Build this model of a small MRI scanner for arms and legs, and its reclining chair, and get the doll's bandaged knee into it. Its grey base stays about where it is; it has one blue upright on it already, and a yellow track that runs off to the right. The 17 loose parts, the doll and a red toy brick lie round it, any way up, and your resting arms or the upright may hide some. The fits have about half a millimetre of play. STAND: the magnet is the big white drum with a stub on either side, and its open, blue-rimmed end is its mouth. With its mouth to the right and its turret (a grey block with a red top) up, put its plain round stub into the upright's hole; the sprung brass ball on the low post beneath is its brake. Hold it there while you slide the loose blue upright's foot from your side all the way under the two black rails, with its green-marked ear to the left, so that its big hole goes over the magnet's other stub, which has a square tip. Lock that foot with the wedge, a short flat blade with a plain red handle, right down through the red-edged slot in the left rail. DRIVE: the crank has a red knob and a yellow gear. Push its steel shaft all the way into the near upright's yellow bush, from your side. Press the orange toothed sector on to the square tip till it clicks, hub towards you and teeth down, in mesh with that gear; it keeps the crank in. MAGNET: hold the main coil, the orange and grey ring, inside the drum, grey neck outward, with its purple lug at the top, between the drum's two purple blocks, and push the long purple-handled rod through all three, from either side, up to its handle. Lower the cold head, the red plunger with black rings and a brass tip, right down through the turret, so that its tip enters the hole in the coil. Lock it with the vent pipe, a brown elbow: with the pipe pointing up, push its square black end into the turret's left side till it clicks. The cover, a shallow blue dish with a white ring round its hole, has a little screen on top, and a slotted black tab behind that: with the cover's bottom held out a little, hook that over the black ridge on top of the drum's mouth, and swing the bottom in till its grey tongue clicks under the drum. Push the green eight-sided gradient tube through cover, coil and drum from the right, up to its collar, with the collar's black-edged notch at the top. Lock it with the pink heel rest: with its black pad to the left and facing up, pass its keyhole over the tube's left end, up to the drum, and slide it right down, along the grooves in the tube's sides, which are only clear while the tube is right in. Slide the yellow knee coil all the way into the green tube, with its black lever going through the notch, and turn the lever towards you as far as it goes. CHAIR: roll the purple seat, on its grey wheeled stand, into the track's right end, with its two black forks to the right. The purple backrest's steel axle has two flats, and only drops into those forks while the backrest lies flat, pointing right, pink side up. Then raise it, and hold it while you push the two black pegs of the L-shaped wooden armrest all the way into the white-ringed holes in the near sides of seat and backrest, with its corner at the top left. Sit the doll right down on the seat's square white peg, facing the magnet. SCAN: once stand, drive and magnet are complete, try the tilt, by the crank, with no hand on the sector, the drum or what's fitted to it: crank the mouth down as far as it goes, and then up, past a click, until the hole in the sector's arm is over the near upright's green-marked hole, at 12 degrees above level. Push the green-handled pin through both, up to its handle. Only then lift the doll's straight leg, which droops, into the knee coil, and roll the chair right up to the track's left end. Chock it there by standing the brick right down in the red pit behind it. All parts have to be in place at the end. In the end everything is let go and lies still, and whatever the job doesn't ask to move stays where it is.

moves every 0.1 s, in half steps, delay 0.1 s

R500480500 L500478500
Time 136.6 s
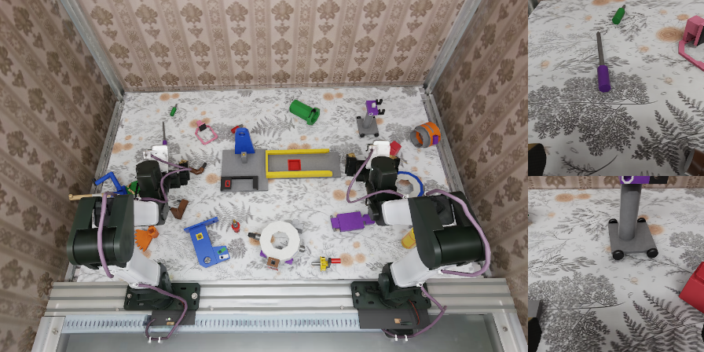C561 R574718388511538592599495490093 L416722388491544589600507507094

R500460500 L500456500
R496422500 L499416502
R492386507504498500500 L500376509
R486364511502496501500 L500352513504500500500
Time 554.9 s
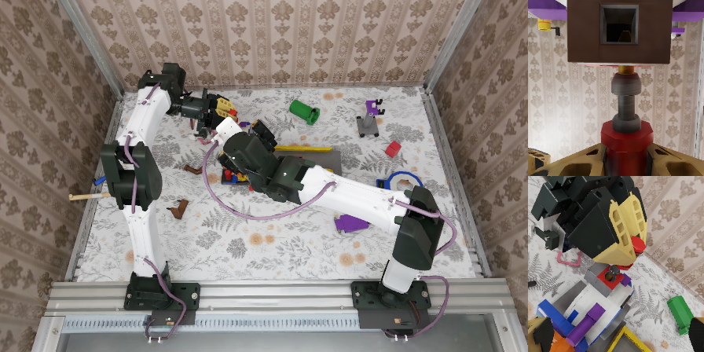C561 R480669372469541586576456548079 L474679396596529496503505600019

L504444486507502490490
L504444486508502488490
L504444486508502488490
L504446486507502490490
L504448486507502490490
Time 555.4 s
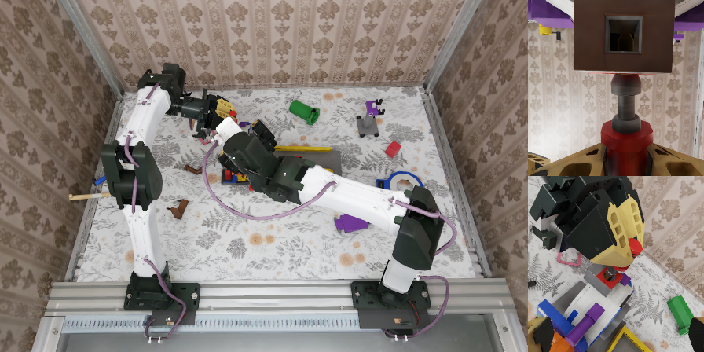C561 R480669372469541586576456548079 L474679396595530496503505600019

L503452488507502490490
L503460488504502491490
L503468488503502493490
L502478492
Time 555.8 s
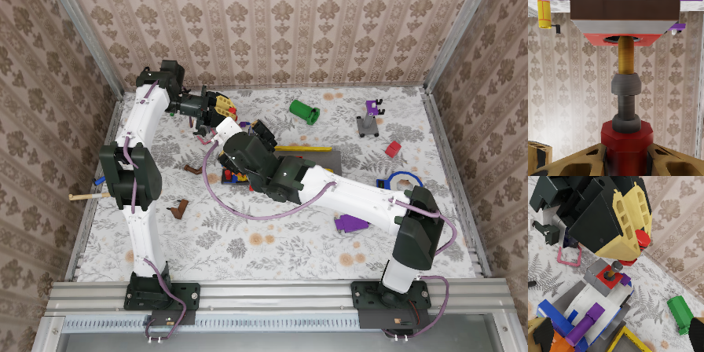C561 R480669372469541586576456548079 L475674395596527496503503600019

L501490494
L501500498
L500506500
L501506503
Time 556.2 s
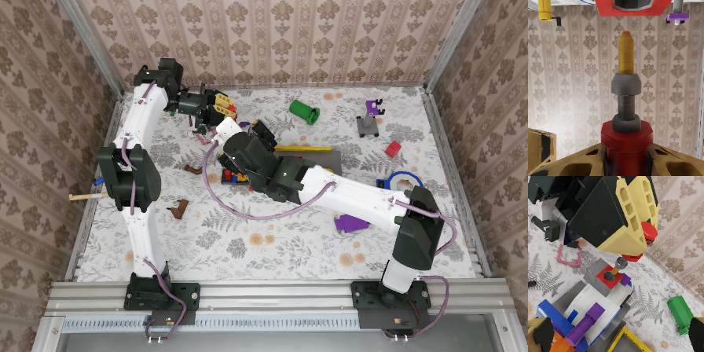C561 R480669372469541586576456548079 L475672394597525496504502600019

L501506503
L501506503
L502506501
L499506502
L501506503
L502504501
L500504500
L499506502
L499506502
L499506502499500497490
L496506503
L496508503
L496508503500500496490
L496508503
L494510504498500495490
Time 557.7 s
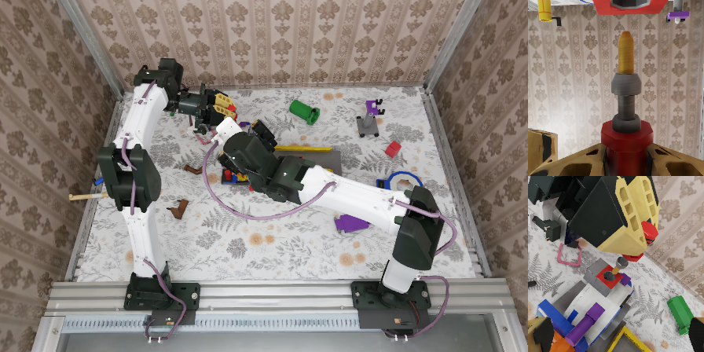C561 R480669372469541586576456548079 L475671394597524496504501600019

L494512504498500495490
L493514506496500494490
L494516504496500494490
L494518504494500495490
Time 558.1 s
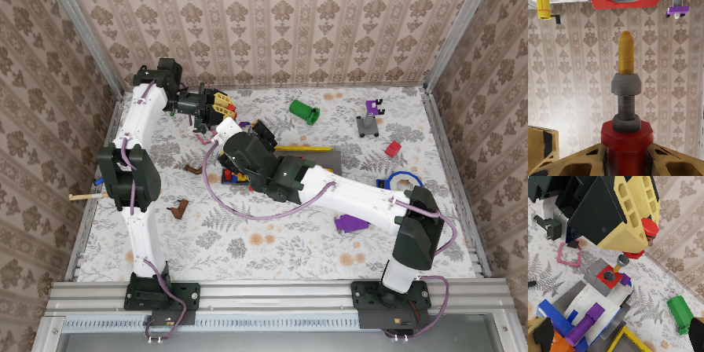C561 R480669372469541586576456548079 L474671394597523496504498600019

L494520504494500495490
L494522504492500494490
L494522504491500496490
L494524504489500495490
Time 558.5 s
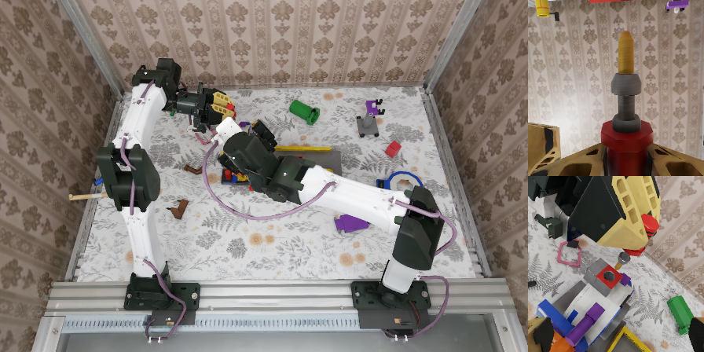C561 R480669372469541586576456548079 L474670394598521496505496600019

L493526506489500495490
L495528506489498495490
L494530508489498495490
L496530509491500496490
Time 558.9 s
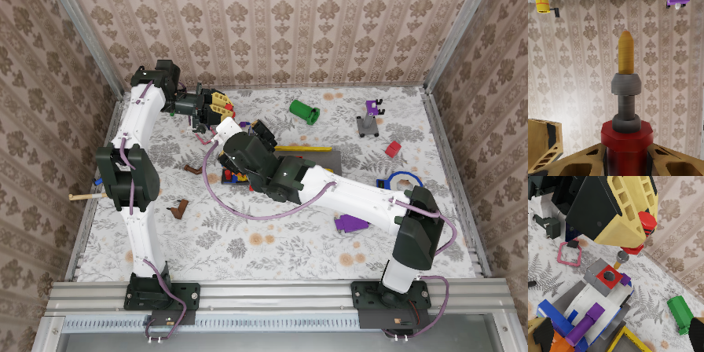C561 R480669372469541586576456548079 L473671394598519496505498600019

L498514510
L498514510
L499516511
L499516511
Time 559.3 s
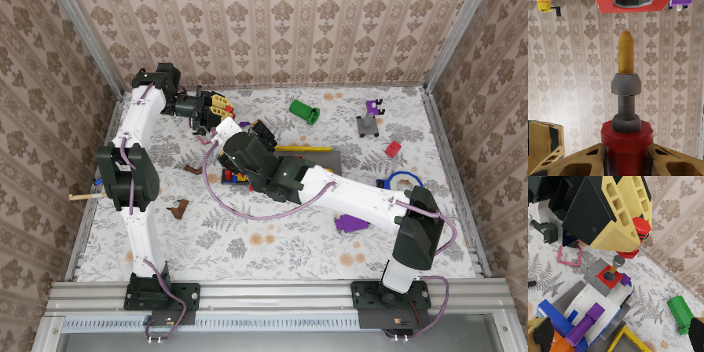C561 R480669372469541586576456548079 L473671393598518495505499600019

L498514510
L498508508
hold
hold
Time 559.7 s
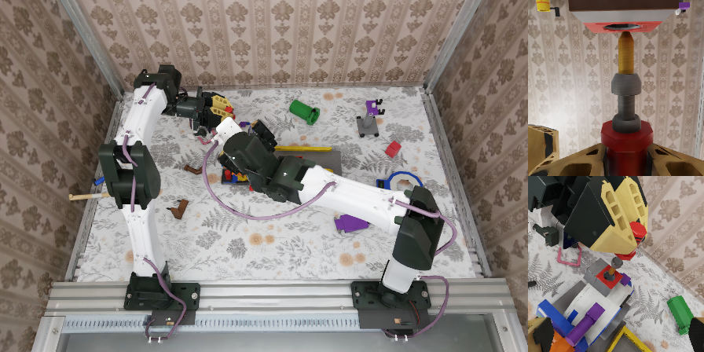C561 R480669372469541586576456548079 L473674395598517495505501600019

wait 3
L501502498
L501506498
L501508498
L501512498
L504516497
L507518494
L506518496
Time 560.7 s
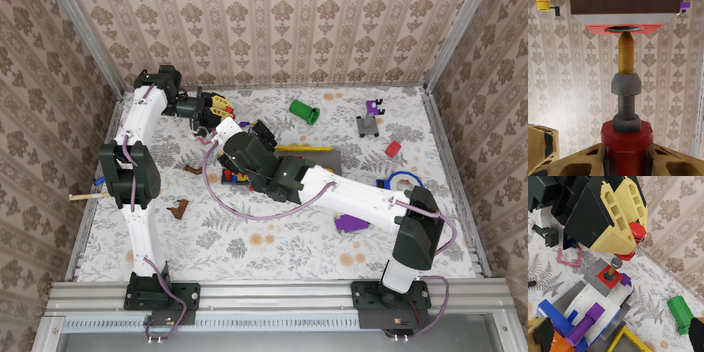C561 R480669372469541586576456548079 L473675395598517495504502600019

L506510496
L507502494505502498490
L508504493
L506502492
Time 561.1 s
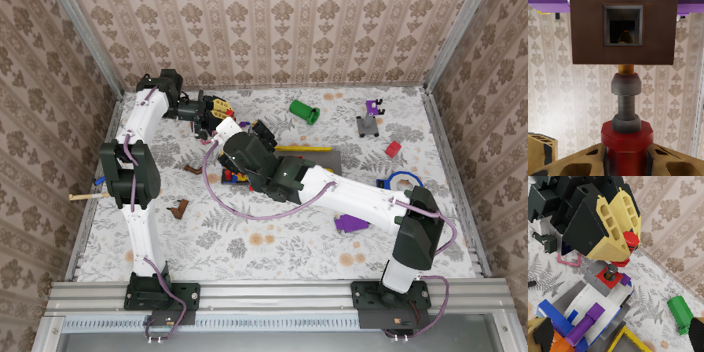C561 R480669372469541586576456548079 L473677395598517495504503600019

L506502492
L505502494
L505502494
L505502494
L506502492
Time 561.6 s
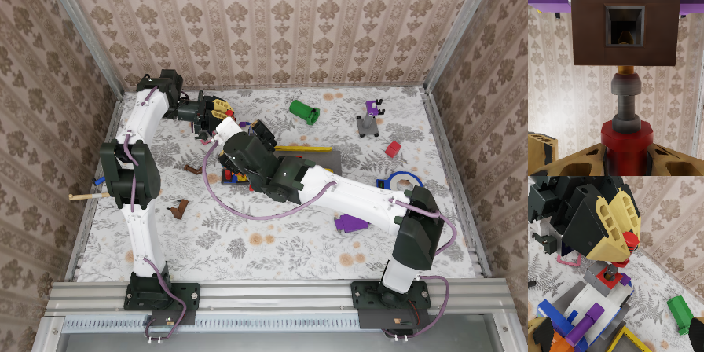C561 R480669372469541586576456548079 L473678395599516495504503600019

L505500494
L502496496
L501488498506500501490
L502488496
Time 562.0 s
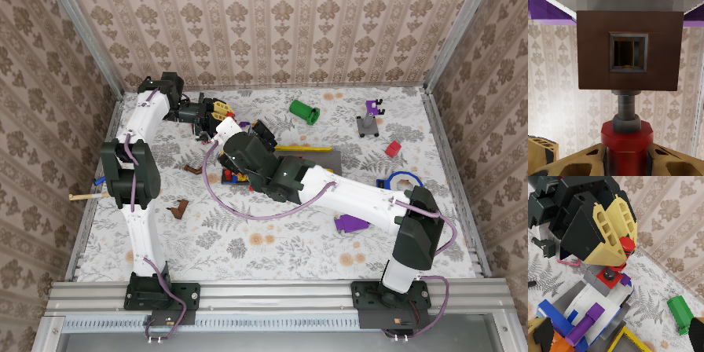C561 R480669372469541586576456548079 L473679395599516495505504600019

L502488496
L502490496
L502492496
L502496496
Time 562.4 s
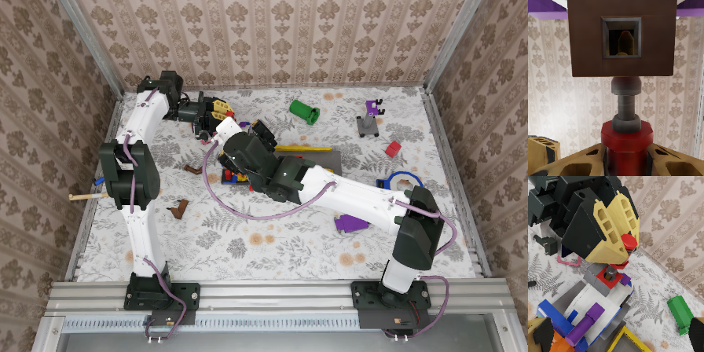C561 R480669372469541586576456548079 L473678395599516496505500600019

hold
L501504498
L501504498
L501504498
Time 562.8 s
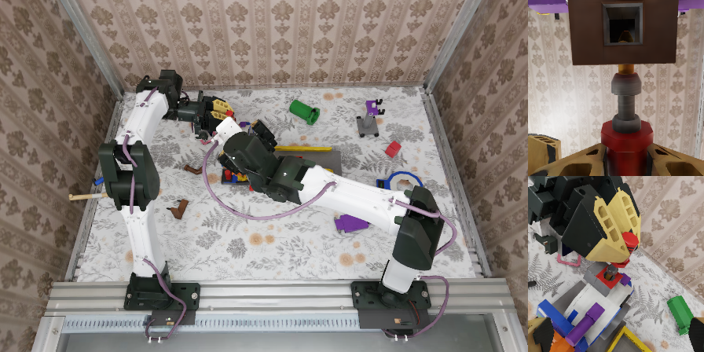C561 R480669372469541586576456548079 L473677395599516496504500600019

L501504498
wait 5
L500506500
L500508500
L500508500
L500508500
L500508500
L502508501
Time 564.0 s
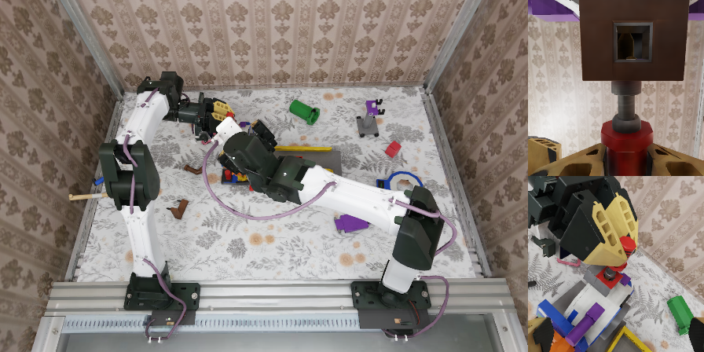C561 R480669372469541586576456548079 L473679394599516495505502600019

L501506503
L501508503
L502510501
L502510501
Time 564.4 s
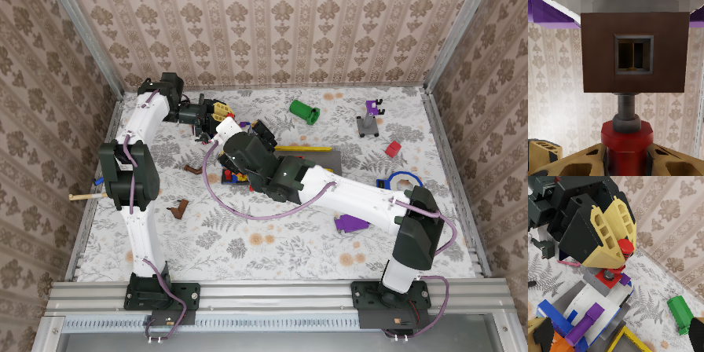C561 R480669372469541586576456548079 L473680394599516495504501600019

L502508501
L502508501
L502508501
L502506501
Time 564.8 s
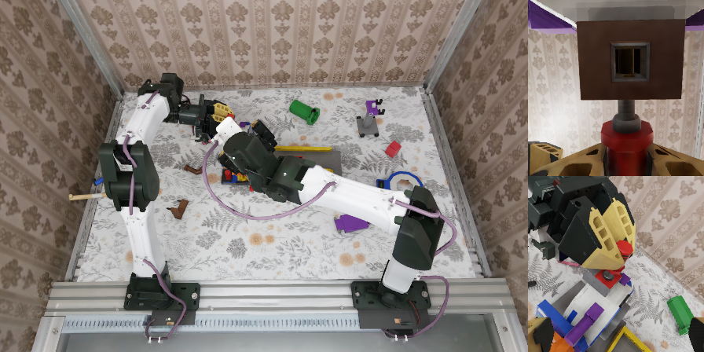C561 R480669372469541586576456548079 L473680394599516496504500600019

L502504501
L502504501
hold
hold
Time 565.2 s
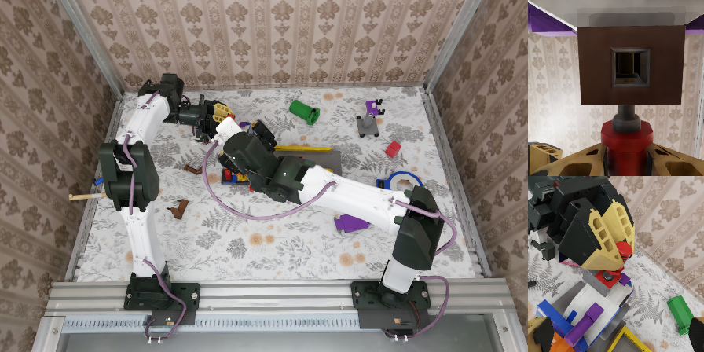C561 R480669372469541586576456548079 L473680394599516496504501600019

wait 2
L499504502499500497490
L499508502
L502510501
L502510501
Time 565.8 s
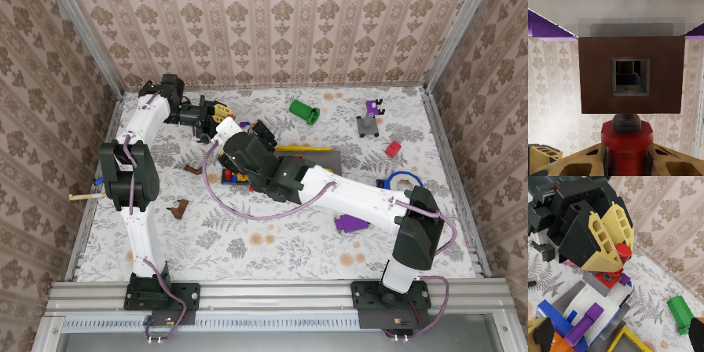C561 R480669372469541586576456548079 L473681394599516496504501600019

L501508503502500496490
L499504502
L499502502
L499502502503502495490
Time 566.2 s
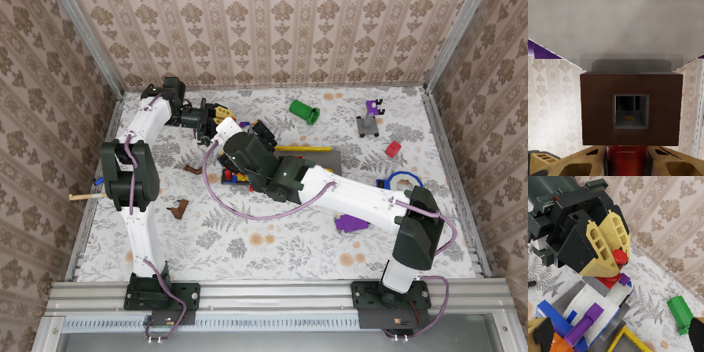C561 R480669372469541586576456548079 L474684394599516495504502600019

L499502502503502495490
L499504502503500493490
L501508503501500494490
L501510503502500492490
